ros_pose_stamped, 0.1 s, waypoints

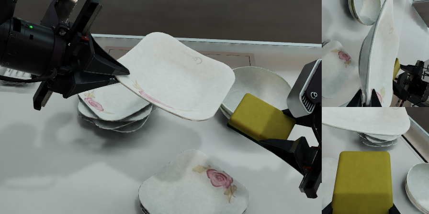R 303 -162 218, 48 72 -50, 87 -48 15, 47. L 328 58 284, 32 -76 -56, 16 -54 83, 9. Camera -25 -28 609, 67 5 -74, 8 -100 0
right_pose: {position: {x: 0.3030, y: -0.1624, z: 0.2182}, orientation: {x: -0.727, y: -0.472, z: -0.459, w: 0.196}}
right_gripper: {position: 0.0471}
left_pose: {position: {x: 0.3284, y: 0.0582, z: 0.2839}, orientation: {x: 0.870, y: 0.149, z: 0.108, w: 0.457}}
left_gripper: {position: 0.0091}

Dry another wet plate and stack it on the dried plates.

right_pose: {position: {x: 0.3220, y: -0.1480, z: 0.2343}, orientation: {x: -0.667, y: -0.471, z: -0.542, w: 0.198}}
right_gripper: {position: 0.0024}
left_pose: {position: {x: 0.3298, y: 0.0606, z: 0.3061}, orientation: {x: 0.864, y: 0.151, z: 0.103, w: 0.469}}
left_gripper: {position: 0.0000}
